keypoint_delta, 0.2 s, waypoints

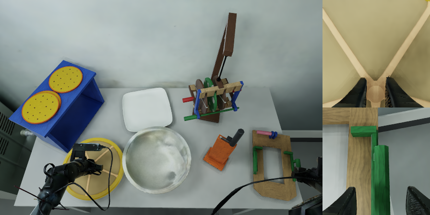R 537 867 221, 9 82 56, 98 3 -19, 42. L -300 849 248, 3 91 41, 100 -1 -6, 15. Camera 944, -2 86 51, 100 2 0

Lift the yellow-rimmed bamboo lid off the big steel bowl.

R503499501504498500496498503 L506519504483497507513496504
